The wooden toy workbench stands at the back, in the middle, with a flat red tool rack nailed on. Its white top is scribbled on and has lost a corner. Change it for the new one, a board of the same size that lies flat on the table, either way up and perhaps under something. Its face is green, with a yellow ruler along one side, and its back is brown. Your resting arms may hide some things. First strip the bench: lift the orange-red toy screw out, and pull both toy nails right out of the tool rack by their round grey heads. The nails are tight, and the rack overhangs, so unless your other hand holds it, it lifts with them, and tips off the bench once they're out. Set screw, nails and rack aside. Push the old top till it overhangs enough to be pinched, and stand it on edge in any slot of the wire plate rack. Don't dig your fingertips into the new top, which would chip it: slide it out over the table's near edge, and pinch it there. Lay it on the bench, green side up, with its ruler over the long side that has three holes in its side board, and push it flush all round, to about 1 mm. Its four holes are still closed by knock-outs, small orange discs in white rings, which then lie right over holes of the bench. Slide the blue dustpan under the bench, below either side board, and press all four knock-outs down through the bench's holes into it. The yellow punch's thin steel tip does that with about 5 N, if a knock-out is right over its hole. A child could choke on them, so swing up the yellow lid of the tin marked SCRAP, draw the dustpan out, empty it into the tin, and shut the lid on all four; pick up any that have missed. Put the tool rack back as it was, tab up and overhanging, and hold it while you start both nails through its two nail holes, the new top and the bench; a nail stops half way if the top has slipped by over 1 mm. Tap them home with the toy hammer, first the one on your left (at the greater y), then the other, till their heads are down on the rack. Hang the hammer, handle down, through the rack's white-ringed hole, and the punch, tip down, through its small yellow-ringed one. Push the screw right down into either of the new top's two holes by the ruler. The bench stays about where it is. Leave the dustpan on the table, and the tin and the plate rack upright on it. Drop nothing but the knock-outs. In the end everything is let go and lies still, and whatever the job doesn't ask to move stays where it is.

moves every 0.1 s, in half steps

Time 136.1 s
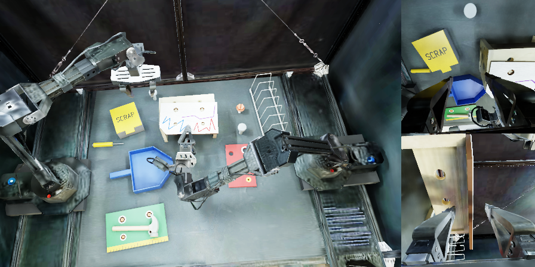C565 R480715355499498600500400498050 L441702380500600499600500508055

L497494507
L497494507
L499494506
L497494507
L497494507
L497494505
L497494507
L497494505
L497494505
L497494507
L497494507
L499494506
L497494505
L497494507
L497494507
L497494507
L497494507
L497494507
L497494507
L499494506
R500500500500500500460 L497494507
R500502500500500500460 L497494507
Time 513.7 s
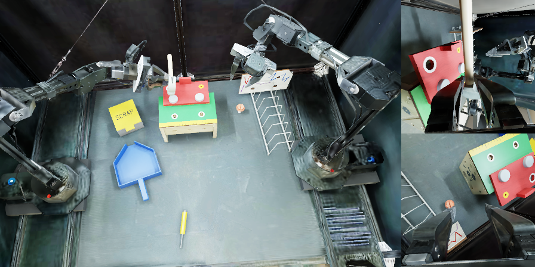C565 R523696388460586467411473536050 L467695391591539514539408504015

L505518489501504504490
L506516487501504504490
L506516487501504504490
L506518489501504504490
L505516489501504504490
L503516492501504504490
L505516489501504504490
L505514491
L505514491
L505514491
L505516491
L503512493
L501506496
L500506500
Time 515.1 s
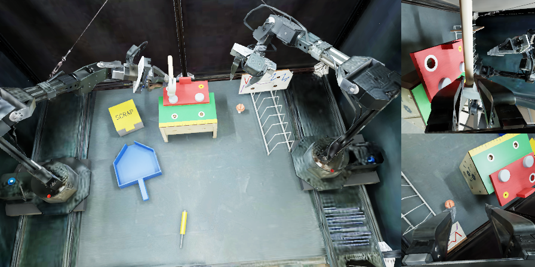C565 R523696388460586467411473536050 L467696390591540512540408504015

L502504498
L504504499
L504504499
hold
L504504499
L504504499
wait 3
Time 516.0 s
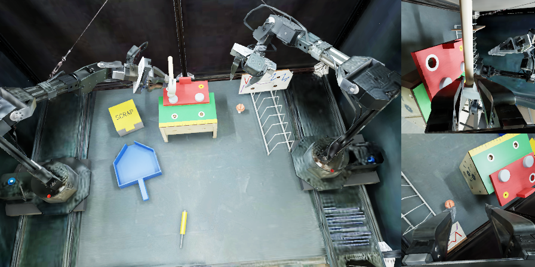C565 R523696388460586467411473536050 L467696390591541512540409504015

hold
hold
hold
L503508495
L509512493
